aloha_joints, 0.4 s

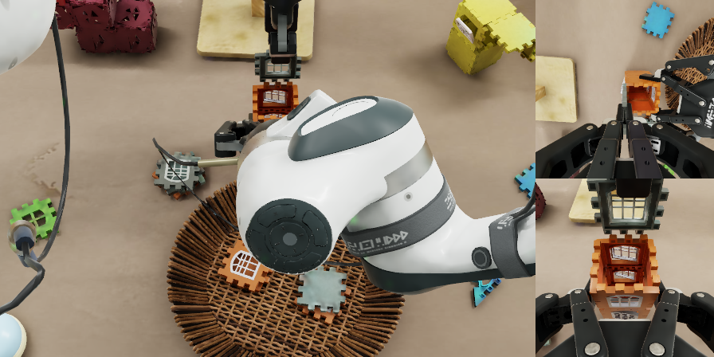R joints -15 26 59 -124 -103 135 115, 538 14 71, 76 5 -64, 5 -100 -1, 56. L joints -18 29 -24 -81 12 105 47, 576 11 157, -1 0 -100, -100 -6 1, 6. Camera -7 2 867, 50 2 -86, 4 -100 0
[-0.309, 0.499, -0.412, -1.405, 0.210, 1.835, 0.812, 0.07, -0.258, 0.455, 1.026, -2.158, -1.789, 2.358, 2.000, 0.64]

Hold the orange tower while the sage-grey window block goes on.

[-0.307, 0.495, -0.411, -1.397, 0.212, 1.824, 0.823, 0.00, -0.258, 0.455, 1.026, -2.158, -1.789, 2.358, 2.000, 0.18]
